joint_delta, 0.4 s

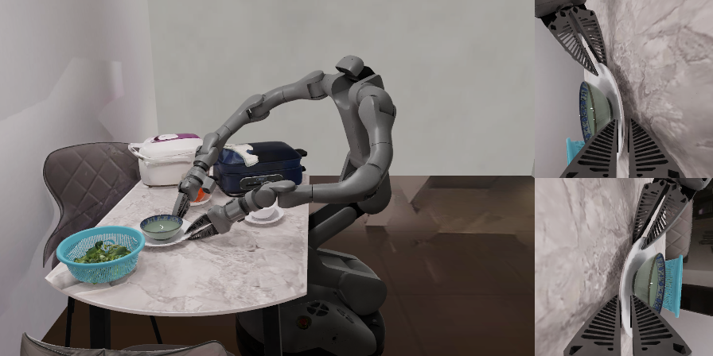R joints -1 -36 -100 -60 -16 20 2, 727 -9 30, 55 65 -53, 33 41 85, 16. L joints 50 42 34 -91 45 -4 -29, 698 127 22, 74 -42 -53, -46 26 -85, 17. Camera 964 1688 810, -32 -88 -34, -94 34 0

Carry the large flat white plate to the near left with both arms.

R496512500513501504501484 L494495503505501500499483
